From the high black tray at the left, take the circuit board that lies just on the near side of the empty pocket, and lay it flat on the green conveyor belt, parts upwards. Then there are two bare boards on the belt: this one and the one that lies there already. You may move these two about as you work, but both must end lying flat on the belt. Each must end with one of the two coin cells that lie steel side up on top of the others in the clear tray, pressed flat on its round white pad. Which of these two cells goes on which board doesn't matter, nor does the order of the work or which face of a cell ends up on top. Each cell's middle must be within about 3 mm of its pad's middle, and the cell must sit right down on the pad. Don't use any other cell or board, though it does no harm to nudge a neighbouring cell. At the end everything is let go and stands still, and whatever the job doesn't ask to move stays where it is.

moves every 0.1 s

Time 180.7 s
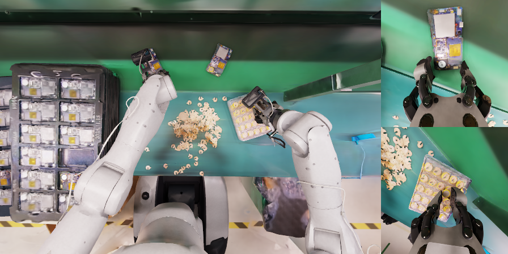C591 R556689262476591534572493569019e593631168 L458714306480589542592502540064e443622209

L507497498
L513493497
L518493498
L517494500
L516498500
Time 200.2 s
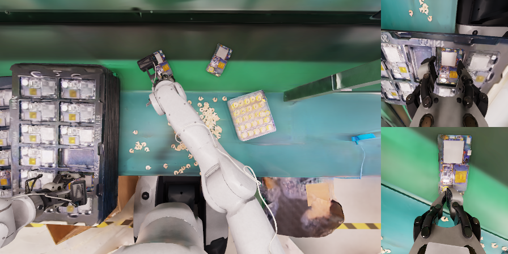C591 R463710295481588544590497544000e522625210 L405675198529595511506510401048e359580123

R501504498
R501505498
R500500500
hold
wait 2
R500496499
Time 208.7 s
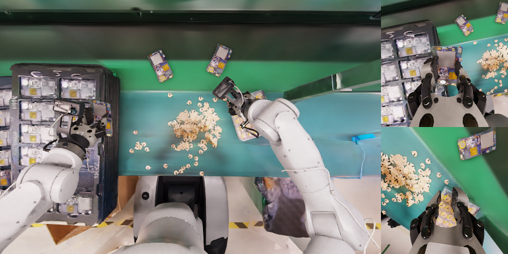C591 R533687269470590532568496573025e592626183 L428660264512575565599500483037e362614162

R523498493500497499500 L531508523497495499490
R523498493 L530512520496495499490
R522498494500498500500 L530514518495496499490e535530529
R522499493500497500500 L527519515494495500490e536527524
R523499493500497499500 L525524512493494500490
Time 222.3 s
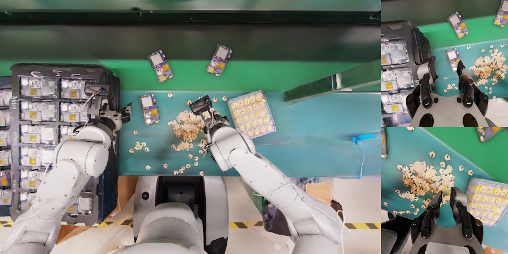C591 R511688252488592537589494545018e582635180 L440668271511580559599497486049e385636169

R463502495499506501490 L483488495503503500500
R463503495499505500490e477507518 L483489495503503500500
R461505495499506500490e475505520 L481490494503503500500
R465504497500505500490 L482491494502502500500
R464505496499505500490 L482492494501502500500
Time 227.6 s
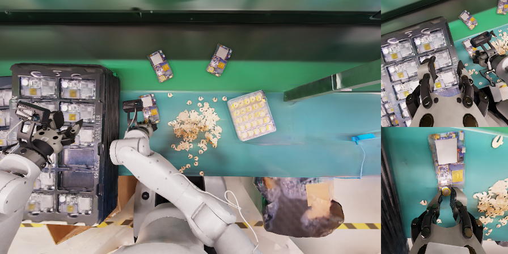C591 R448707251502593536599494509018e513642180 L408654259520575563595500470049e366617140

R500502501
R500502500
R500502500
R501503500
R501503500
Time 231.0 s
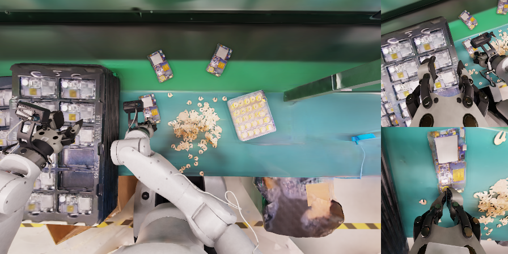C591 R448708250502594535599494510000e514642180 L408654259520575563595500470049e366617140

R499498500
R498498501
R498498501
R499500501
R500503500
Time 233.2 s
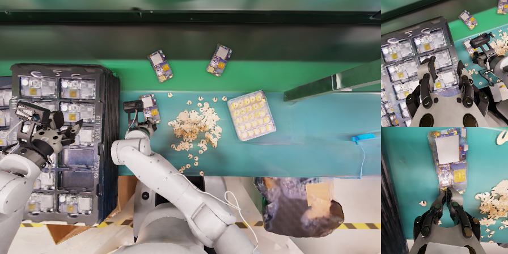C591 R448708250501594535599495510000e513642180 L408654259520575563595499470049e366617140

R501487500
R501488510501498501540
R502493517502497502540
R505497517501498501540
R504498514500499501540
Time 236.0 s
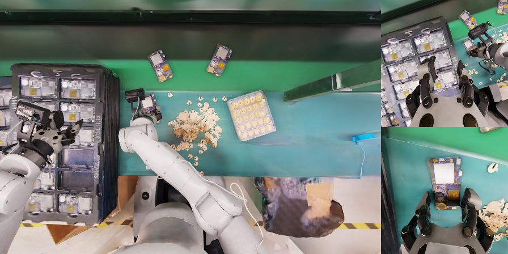C591 R449709261496593536598498517077e517639189 L408654259520575563595499470049e366617140

R501504500
R500503500
R499502500
R499502500
R500503499
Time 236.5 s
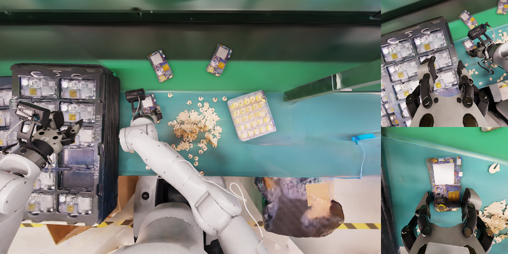C591 R449711261496593537598498517077e516639189 L408654259520575563595499470049e366617140

R500503499
R501504499e504500504
R500500500
R500500500500500500500
hold
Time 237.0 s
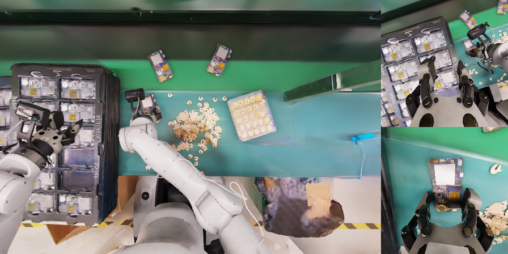C591 R449711261495593537598498517077e517639190 L408654259520575563595499470049e366617140

hold
R500501499500500500468
R500501499500500500468
R501501499499500500476
R501501499499500500476
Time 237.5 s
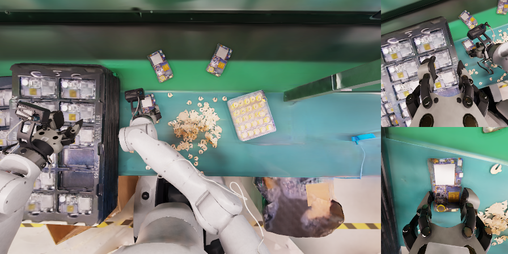C591 R449711261495593537598499517070e517639190 L408654259520575563595499470049e366617140

R500501499500500500476
R500497499
R500493499
R500484501
R499477502
R498483504
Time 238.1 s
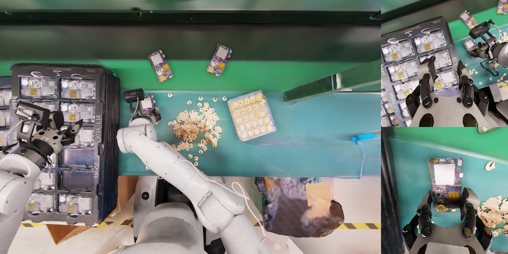C591 R449706260495593536599499517070e519639190 L408654259520575563595499470049e366617140

R498492504
R499497503
R499497503
R499497503
R499497502
R499498502
R500498501
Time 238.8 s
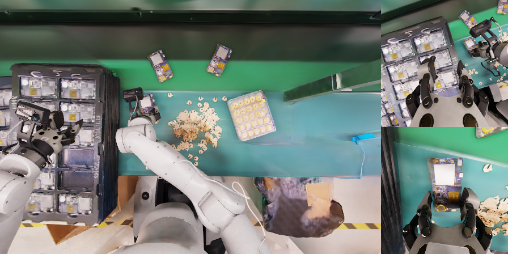C591 R449705261495593536598499517070e519639190 L408654259520575563595499470049e366617140

hold
hold
hold
hold
R508499507
R516498515500501500490
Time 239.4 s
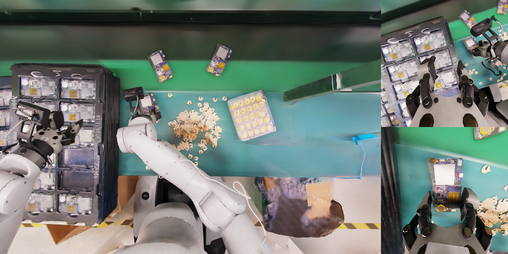C591 R450704262495593537598499517070e520639191 L408654259520575563595499470049e366617140

R524497523
R527496526500502500490
R525496524
R525496525500502500490
R527497525
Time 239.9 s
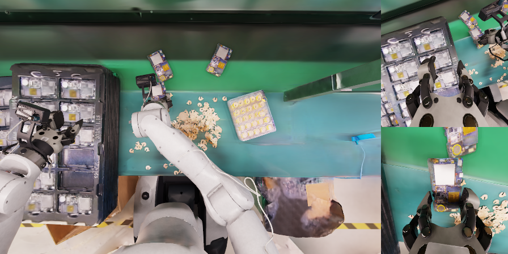C591 R462702274495593536599499515070e525638196 L408654259520575563595499470049e366617140

R527498524500502500490
R527499524
R527500525500502500490
R526499524
R526501524
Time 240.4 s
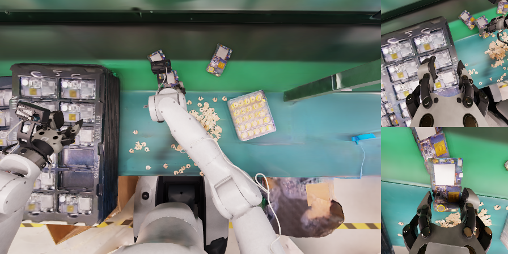C591 R474702285496593536599499513070e529636201 L408654259520575563595499470049e366617140

R527502526
R527503524
R524503521
R521504519
R519504517
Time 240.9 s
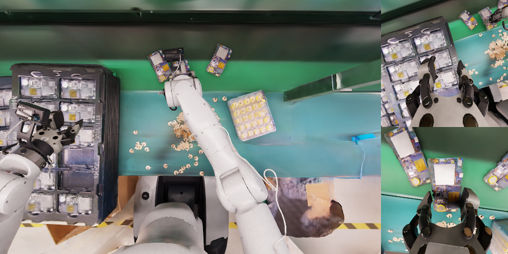C591 R484704295496593537599499513070e532632206 L408654259520575563595499470049e366617140

R515503514
R512502510
R508504507
R506506505
R504506503
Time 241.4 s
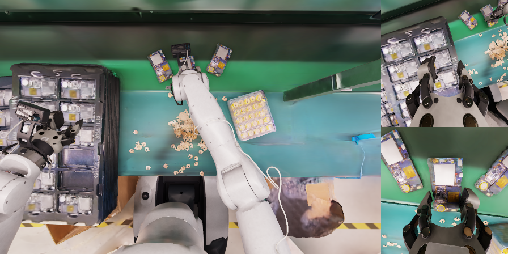C591 R490706300497593537599499513070e532629209 L408654259520575563595499470049e366617140

R501505503
R501505503
R501505503
R502504503
R501502502
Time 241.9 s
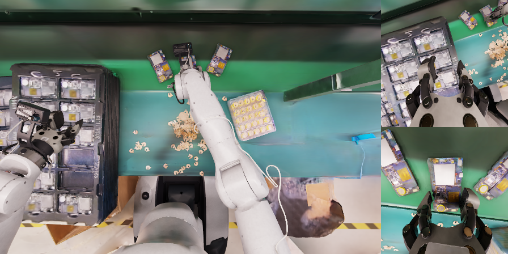C591 R491709301497593537599499513069e530627211 L408654259520575563595499470049e366617140

hold
hold
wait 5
R499503500
R499505500
R500504499
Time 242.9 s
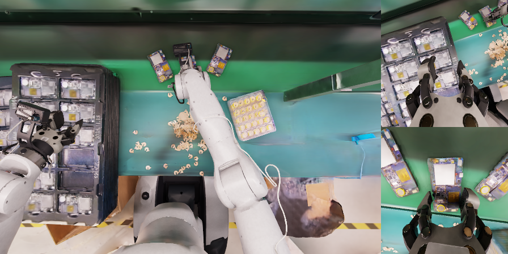C591 R491710301496593537599499513069e529626212 L408654259520575563595499470049e366617140

R500504499
R500506500
R500505499
R500502500
R500502500
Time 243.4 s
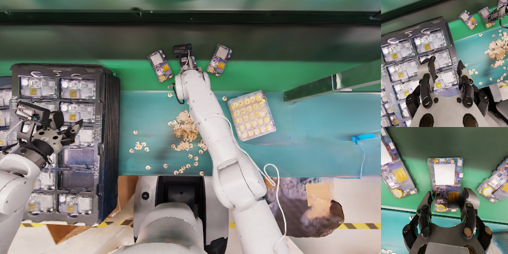C591 R491712301496593537599499513069e528625212 L408654259520575563595499470049e366617140

R500502500
R500502500
R500502500
R500503500
R500503499
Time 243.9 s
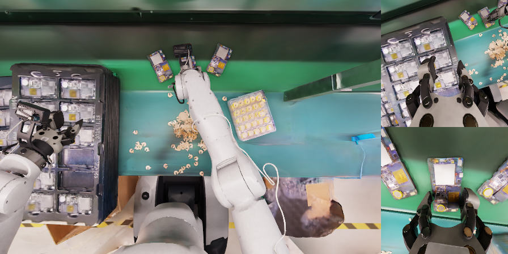C591 R491712302496593537599499513069e528624213 L408654259520575563595499470049e366617140

R500500500
hold
hold
hold
R500500500500500500514
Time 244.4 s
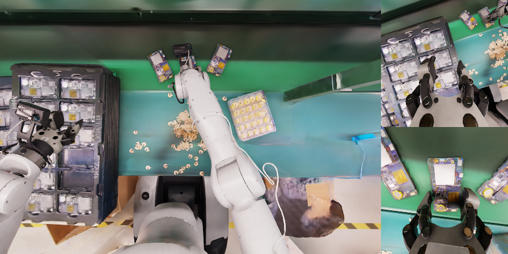C591 R491712302496593537599499513070e527624213 L408654259520575563595499470049e366617140

R500500500500500500511
R500500500500500500509
hold
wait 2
R500494500
R500487500
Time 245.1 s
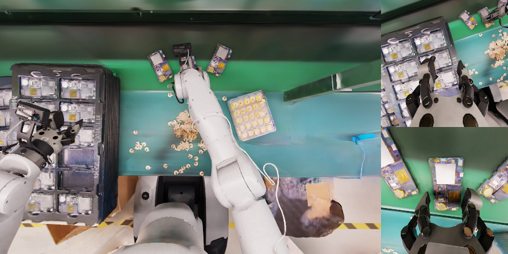C591 R490710302496593536599499513079e529625212 L408654259520575563595499470049e366617140

R501472497
R503461492
R504459485
R506462478
R504480484
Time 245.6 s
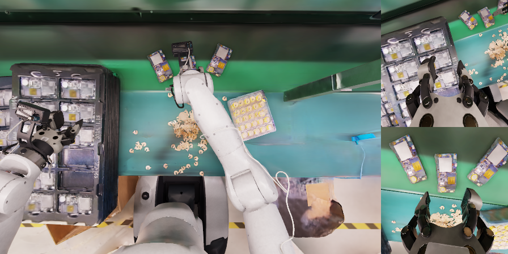C591 R491692296496593536599499513079e539633206 L408654259520575563595499470049e366617140

R502495495
R502502498
R501501499
hold
hold
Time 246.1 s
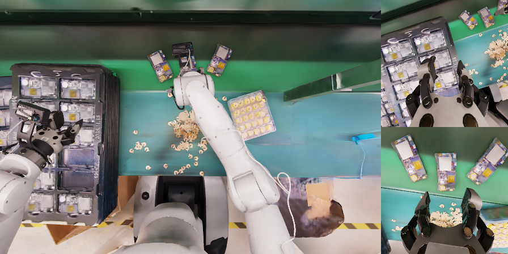C591 R492692295496593537599499513079e540634206 L408654259520575563595499470049e366617140

hold
hold
hold
hold
hold
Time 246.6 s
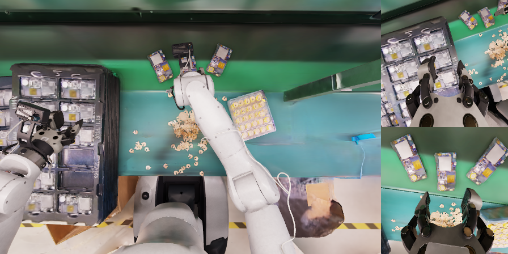C591 R492692295496593537599499513079e540634205 L408654259520575563595499470049e366617140

hold
hold
hold
hold
hold
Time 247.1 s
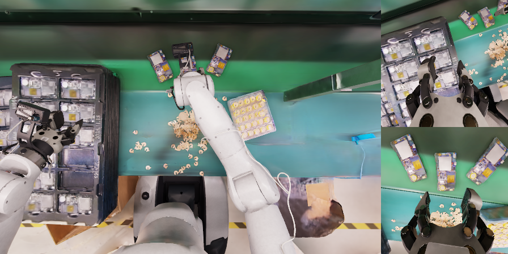C591 R492692295496593537599499513079e540634205 L408654259520575563595499470049e366617140

done
